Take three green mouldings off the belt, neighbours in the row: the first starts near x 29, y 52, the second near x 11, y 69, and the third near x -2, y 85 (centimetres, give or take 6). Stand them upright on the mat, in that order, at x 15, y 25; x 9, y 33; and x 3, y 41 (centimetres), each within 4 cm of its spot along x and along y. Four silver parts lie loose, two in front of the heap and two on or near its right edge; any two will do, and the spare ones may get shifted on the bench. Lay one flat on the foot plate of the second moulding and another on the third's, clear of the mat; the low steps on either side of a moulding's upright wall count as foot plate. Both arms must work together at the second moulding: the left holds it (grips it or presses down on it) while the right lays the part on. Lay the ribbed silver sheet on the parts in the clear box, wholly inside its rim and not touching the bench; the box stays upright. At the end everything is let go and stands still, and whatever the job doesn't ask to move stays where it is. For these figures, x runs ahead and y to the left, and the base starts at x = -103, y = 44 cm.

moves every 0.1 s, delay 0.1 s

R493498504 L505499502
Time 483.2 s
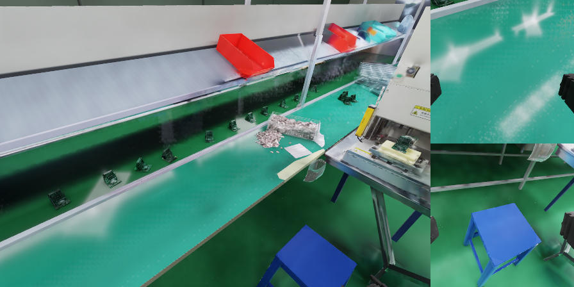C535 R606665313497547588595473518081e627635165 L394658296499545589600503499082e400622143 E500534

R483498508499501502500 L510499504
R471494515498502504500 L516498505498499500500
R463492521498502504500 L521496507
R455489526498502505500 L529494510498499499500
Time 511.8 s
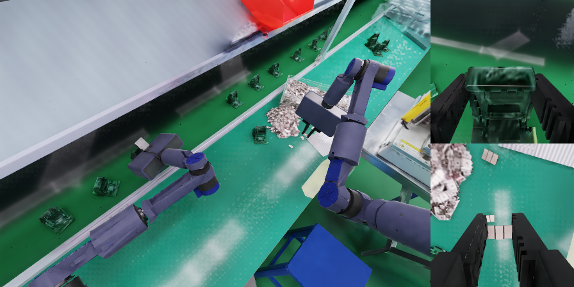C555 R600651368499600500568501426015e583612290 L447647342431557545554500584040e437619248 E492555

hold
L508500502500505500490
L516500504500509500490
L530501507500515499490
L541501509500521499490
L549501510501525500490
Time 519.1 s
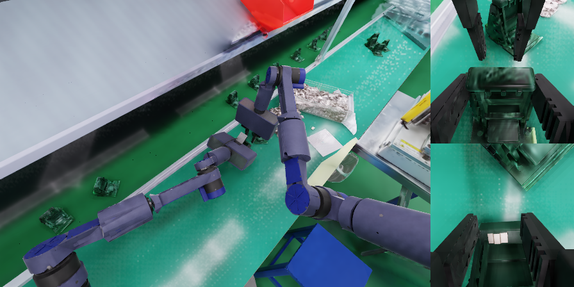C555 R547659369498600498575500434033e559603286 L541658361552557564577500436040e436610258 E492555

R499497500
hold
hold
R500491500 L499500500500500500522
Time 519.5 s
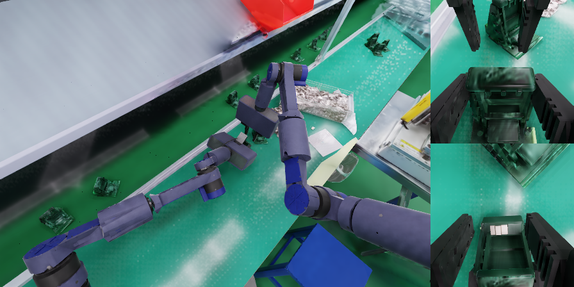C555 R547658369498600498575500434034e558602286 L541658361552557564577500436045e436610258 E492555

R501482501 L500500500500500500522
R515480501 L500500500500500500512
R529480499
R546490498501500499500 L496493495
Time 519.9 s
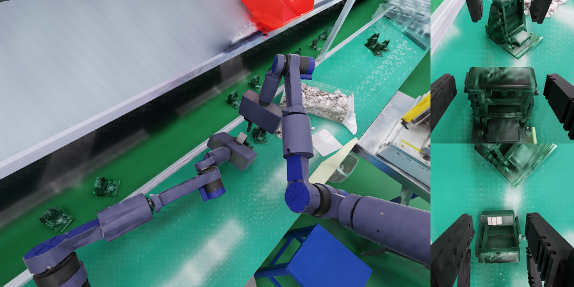C555 R555649369498600499576501435034e562604287 L541657361553556564577500436061e434612258 E492555

R558499498502499499500 L492487490
R561505496 L482480484
R561507496501500498500 L474474478500499500500e464514498
R552515497 L459483476500495501500
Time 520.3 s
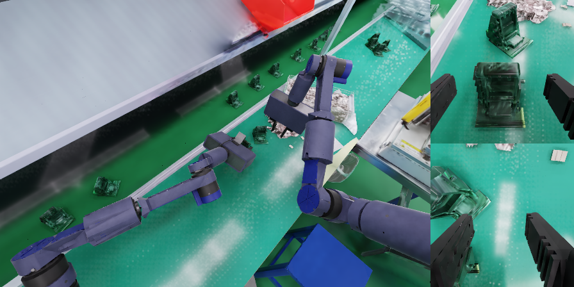C555 R581651368500600501577500436034e572611287 L533648352552556564578500437061e423618255 E492555

R542522498 L448492475500491501500
R528519498 L442499474500490500500
R518513498 L442501474500490500500
R508506499 L441502475499490500495
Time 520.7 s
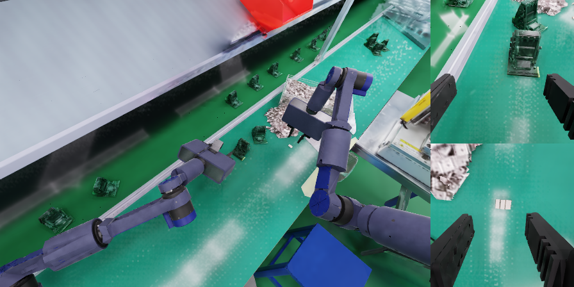C555 R591658367500600500577500436034e578615286 L509646341542556572586500450060e408628243 E492555

R501502500 L441502474499490500495e473523459
L441502475500490500500e476522455
L442502473499490500500
L441502473499489500495
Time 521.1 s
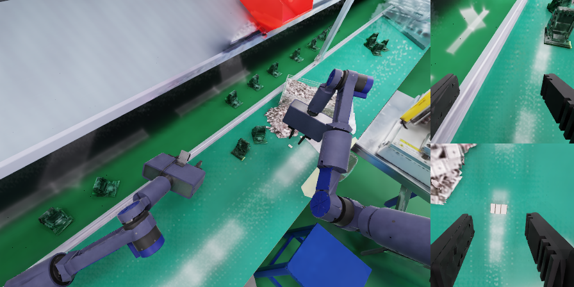C555 R591658367500600500577500436034e579615286 L486645332532556576592500462057e396635229 E492555

L441501474500490500500
L441501474500490501500
L441501474499490501500e479506454
L442501473499490500500e480504452
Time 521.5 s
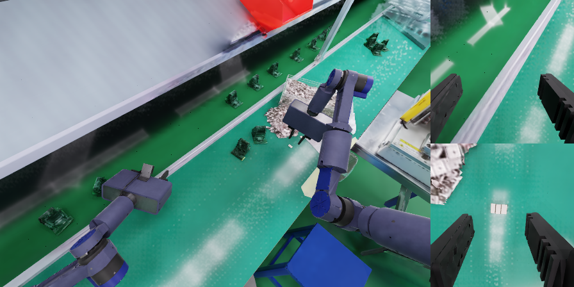C555 R591658367500600500577500436034e579615286 L461645321519556580597500477052e384638211 E492555

L442501473500489499500
L442501473500490500494
L442501473499490501494
L449501477499491501500
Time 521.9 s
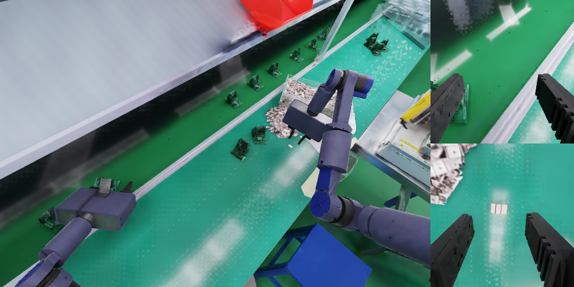C555 R591658367500600500577500436034e579615286 L436645310506557582600499493047e375637193 E492555

L456501480500493500500e486492462
L468501485500495500500e492494469
L479502488499496500500
L490500494
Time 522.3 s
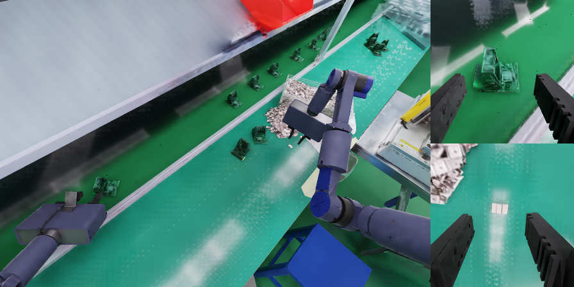C555 R591658367500600500577500436034e579615286 L421645303499557582600500502047e370634181 E492555

L497500499
hold
hold
R501505500500503500500 L499505505
R502511501500506500500 L499511511
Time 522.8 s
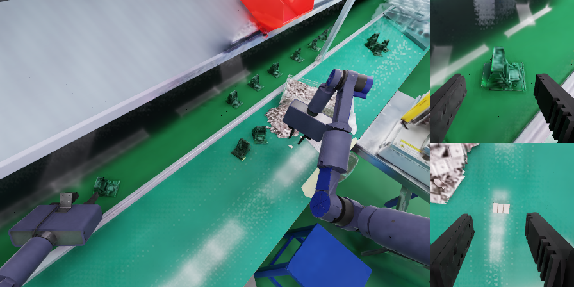C555 R592659367501600501576500435034e578615286 L420646303499557582600500502047e369634181 E492555

R501516501500507500493 L498518519
R501519500500508500493 L497522526
R501516500500505500500 L497519524
R500512500 L498515521
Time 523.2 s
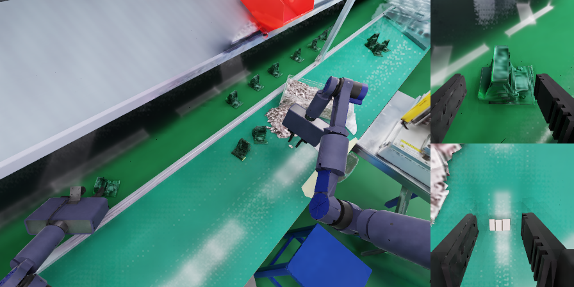C555 R593667368501600501569500427028e578616284 L419656314498557582600500502047e370634185 E492555

R500506500 L499511516
L499508513e507504506
L500504507e506503503
L501501502
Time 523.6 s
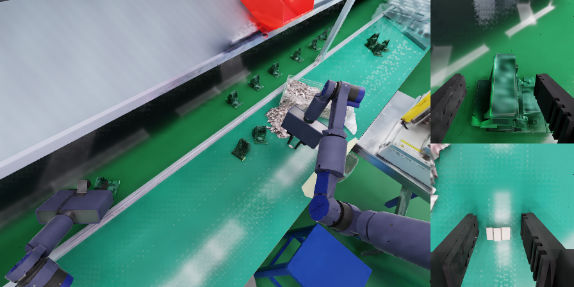C555 R593668368501600501569500427028e578617284 L418658318498557582600500502047e371635188 E492555

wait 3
R498500500 L501499500
R497501499 L502498500
R498502499 L501499500
R499503500
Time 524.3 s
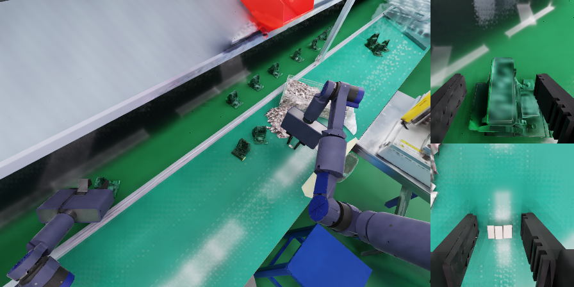C555 R592668367501600501568500427027e578617284 L419658318498557582600500502047e371635188 E492555

hold
hold
R500500500500500500481 L500500500500499500460
R500500500500500500481 L500500500500499500460
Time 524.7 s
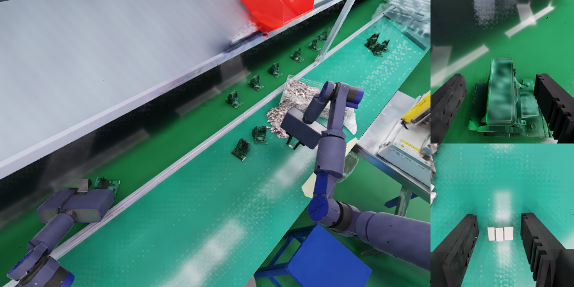C555 R592669367501600501568500427016e578617284 L419658318498557582600500502032e371636188 E492555

R500500500500500500492 L501500500500500500474
R500500500500500500494 L500500500500500500491
R500500500500500500494 L500500500500500500493
R500500500500500500494 L500500500500500500493
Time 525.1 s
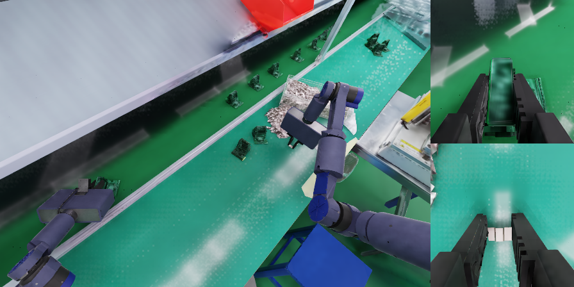C555 R592668367501600501568500427015e578616284 L419657318498557582600500503014e372636189 E492555

L500500501500500500493
R501490500 L500494500
R501481500 L500488500
R501469500 L500482501
R501460500 L500477500
R501467501 L500481500
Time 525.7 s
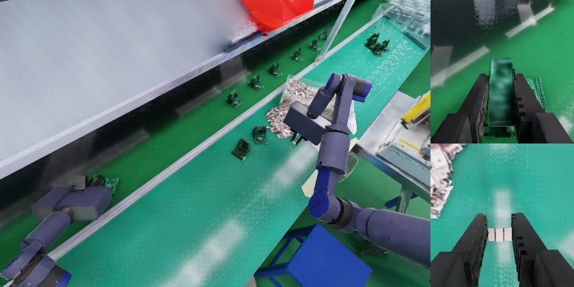C555 R592655367500600500568500427015e577614286 L419650318498557582600500503014e372636191 E492555

R501477501 L500487501
R500489501 L500494501
R500497501
hold
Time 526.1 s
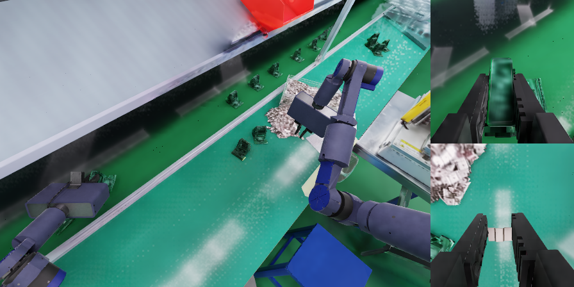C555 R592651367500600501568500427015e577612288 L419647318498557582600500502014e373636193 E492555

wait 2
L509500502
L518500504
L532500507500502500490
L543499510500503500490
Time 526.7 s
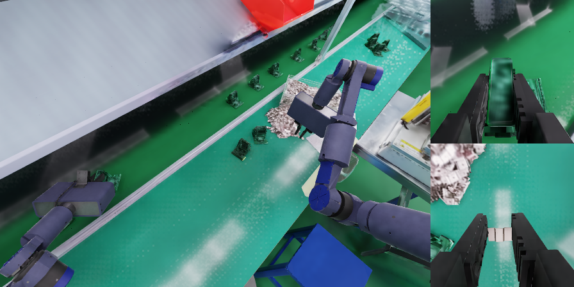C555 R592651367500600501568500427015e577612288 L427648320499558582600500502014e378638197 E492555

L553499513501503500490
L559498515501503500490
L562499514500504499490e549506523
L560498515500504499490e549503520
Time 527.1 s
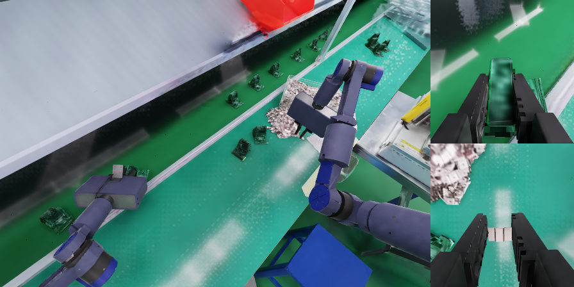C555 R592651367500600501568500427015e577612288 L454648327504557582600500496014e396640209 E492555

L561499514500503499490
L561498514500503500490
L560498515500503500490
L560498515501503500490
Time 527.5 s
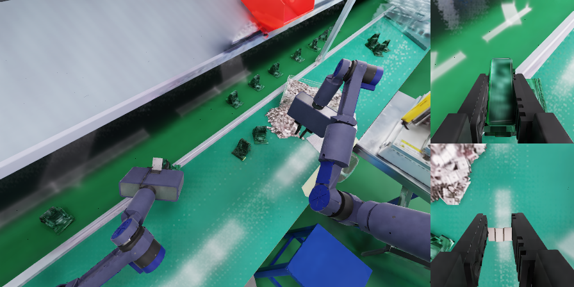C555 R592651367500600501568500427015e577612288 L480648333507557582600500491014e415638218 E492555

L560498514501504500490
L561498514500504500490e545486517
L560498514500503500490e546483516
L560498514500503499490
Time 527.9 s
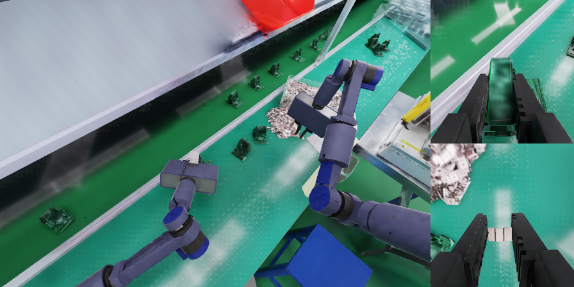C555 R592651367500600501568500427015e577612288 L503648338511557581599500486014e430634226 E492555

L545507511
L531516507500502500490
L515520503
L503520501
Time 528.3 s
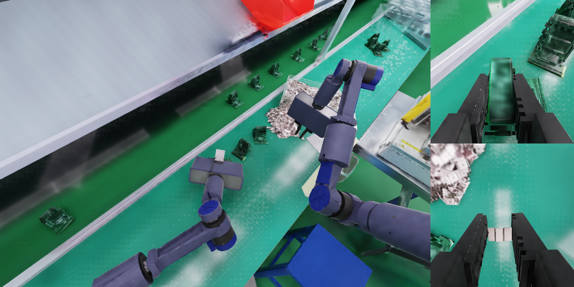C555 R592651367500600501568500427015e577612288 L517654342514557581599500484014e439629230 E492555

L500515500
L500510500e494500505
L500505500500500500531e494500506
L499501501501500500531
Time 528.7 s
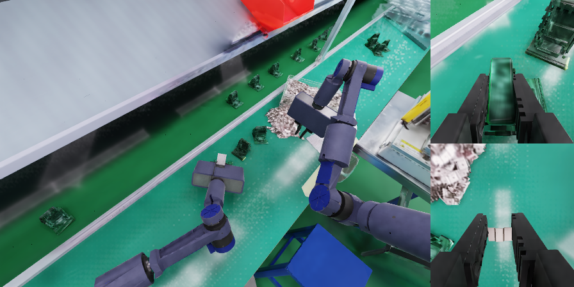C555 R592651367500600501568500427015e577612288 L518658342514557581599500483024e438629231 E492555

L499500500500500500520
hold
hold
hold
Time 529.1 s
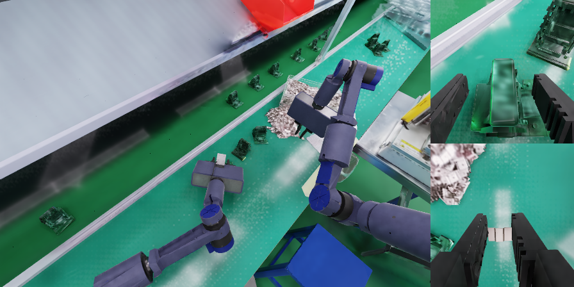C555 R592651367500600501568500427015e577612288 L518658342514557581599500483044e438629231 E492555

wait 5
L499493494
L499486487
R491500496500503501490 L495479477
R483500492499507501490 L492471470
R468501487499512502490 L478474467500504500500
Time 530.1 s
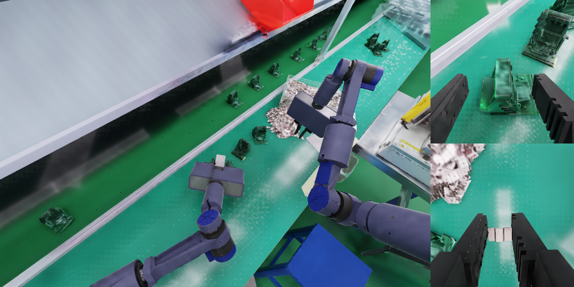C555 R588651365499600500561501421015e571612285 L515646331515556581598500482044e431633225 E492555

R457501483500516502490 L463479466500507500500
R448501478499519502490 L451485467500508500500
R442501476499522503490 L448487468500509499500
R440501476500522503490 L452490472499508500500
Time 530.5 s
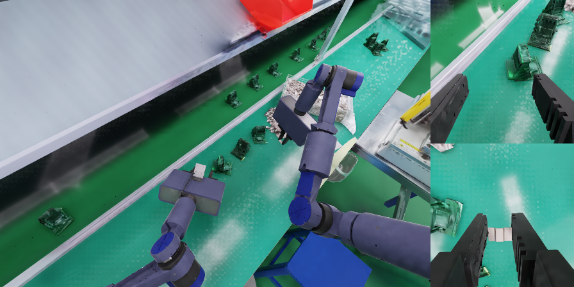C555 R568651357496600500537501407015e558611278 L497639319525556579596500471044e418638217 E492555

R439501476499521503490 L457492475499508500500
R440501475499521503490 L470494482500506500500
R440501475499521503490 L480497489500503500500e483502486
R446501478499519503490e484501474 L490499495e495501491
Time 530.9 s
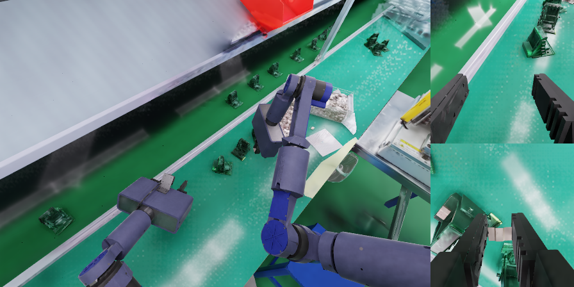C555 R543652346492600500504501400015e544608266 L483636311531556577593500462044e403641210 E492555

R473500489500509502490e505512490 L497500498e500500498
R496501497e512511500 Le501500500
R482501492500508500490
R474500489500511501490
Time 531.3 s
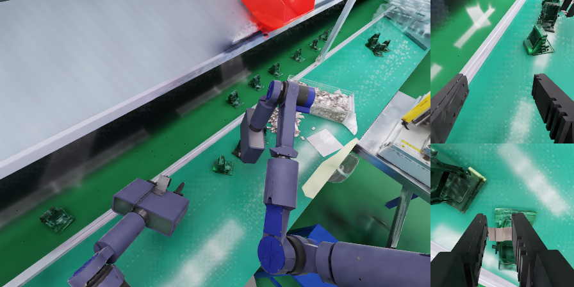C555 R533652342491600502489501401015e542610260 L483636310531556576593500462044e402641208 E492555

R477499491500507501490e503506494
R489500496500504500490e510509501
hold
hold
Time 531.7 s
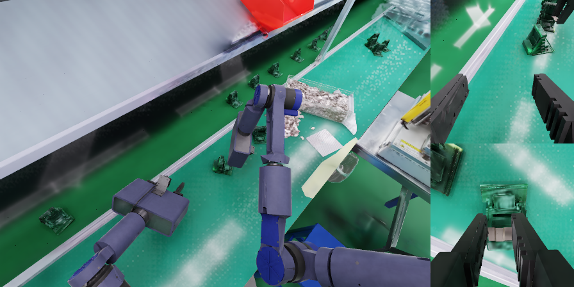C555 R527651340490599503483501401015e541611257 L482636310531556576593500462044e402641208 E492555

hold
R501507499
R501515498
R500522498e517516499
R499525498e522519500
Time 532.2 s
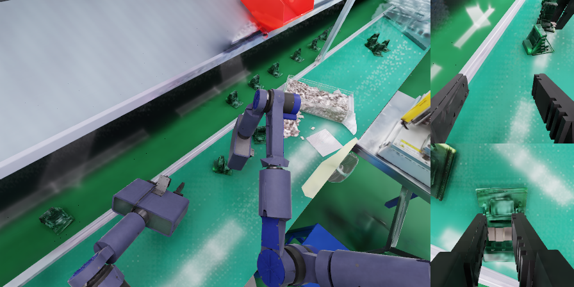C555 R527659339490599503483501402015e544614256 L482636310531556576593500462044e402641208 E492555

R501522499
R500518500
R499513500
R499508500e512508503
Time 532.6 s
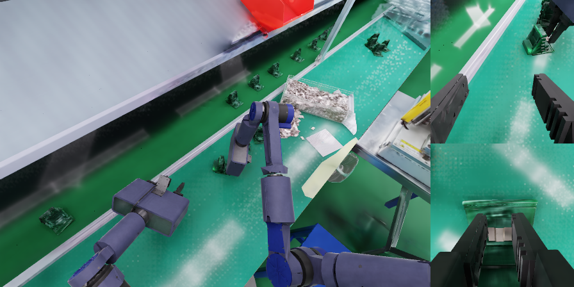C555 R527665339490599503483501401015e548618256 L482636310531556576593500462044e402641208 E492555

R499504500500500500514e511507504
R501501501500500500508
hold
hold
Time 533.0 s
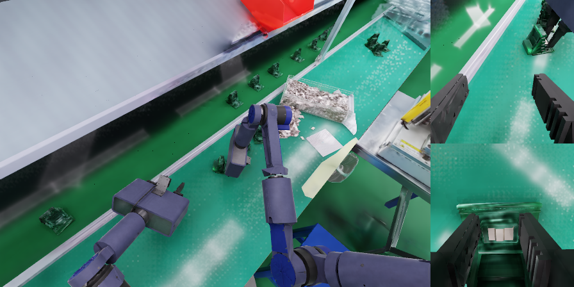C555 R526666339490599503483501401023e551620256 L482636310531556576593500462044e402641208 E492555

hold
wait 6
R501491499
R502482499
R504471500500499500500
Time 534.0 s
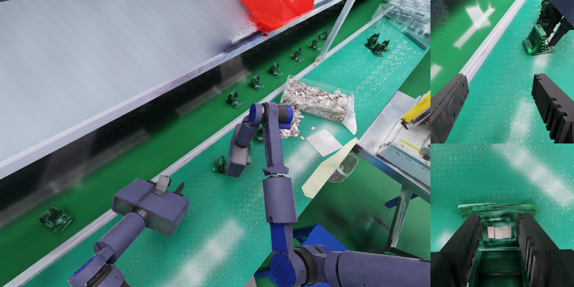C555 R527663339490599502482500402023e551619258 L482636310531556576593500462044e402641208 E492555

R506462501e505495515
R524471506503488498500e521505517
R542484511506476496500
R547493513507474495506
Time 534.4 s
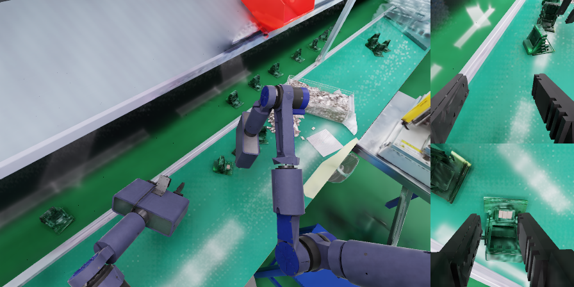C555 R539650342493600505508506401024e561621264 L482636310531556576593500462044e402641208 E492555

R549497513508474494506
R549498512507474494506
R550498513507473495500e539512506
R550497513507473495505e539511504
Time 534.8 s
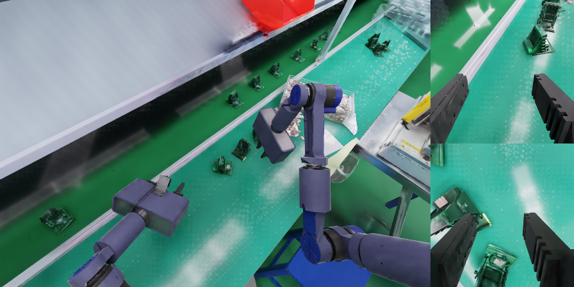C555 R557649347496599514546514412032e577627268 L482636310531556576593500462044e402641208 E492555

R549498512507474495500
R549498512507474495505
R550498512507474494500
R549498513507473494505
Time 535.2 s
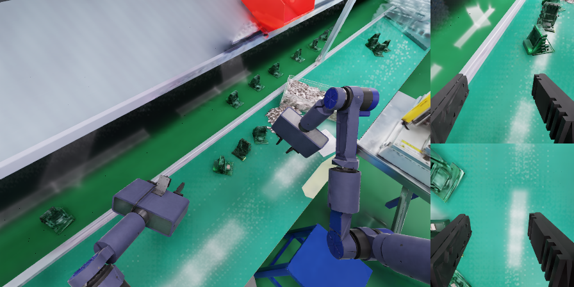C555 R580647353496597524582517445040e600630269 L482636310531556576593500462044e402641208 E492555

R549497513507473495500
R550497512507474495505
R549498511507474495500
R550497512507474495505
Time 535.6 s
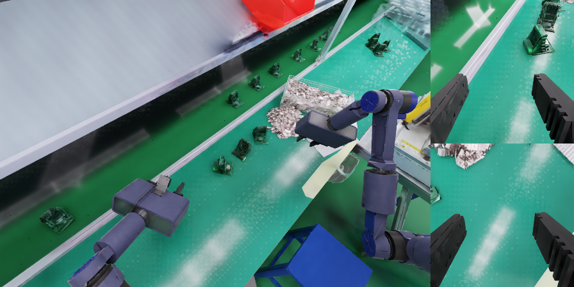C555 R598646358492595531597514481045e620630268 L482636310531556576593500462044e402641208 E492555

R549497512507474495500
R550497512507474495505
R549498511506474495500
R543498510506477495500
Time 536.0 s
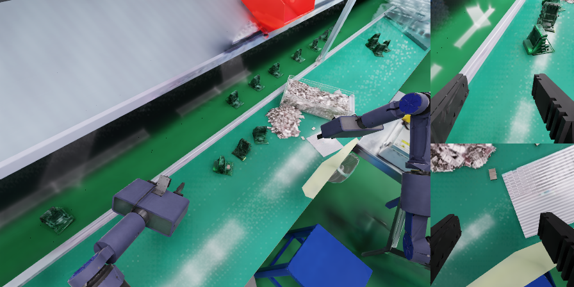C555 R619645363485592536597506525052e640626265 L482636310531556576593500462044e402641208 E492555

R537498508505481496500
R527498506503486497500
R520498504502490498500
R509499502502495499500
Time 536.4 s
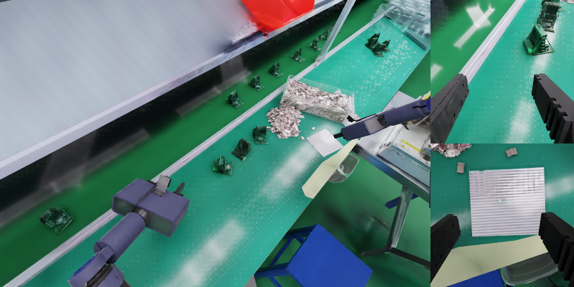C555 R632644366481591537588499548052e651621263 L482636310531556576593500462044e402641208 E492555

R502500501
hold
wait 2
R497505507
R493509514
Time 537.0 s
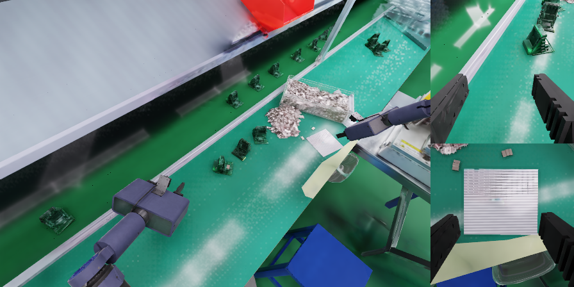C555 R632646368481591538588499547052e650620265 L483636310531556576593500462044e402641208 E492555

R487516525500501501500
R483523534500502500500
R479526540
R477528543500501500500
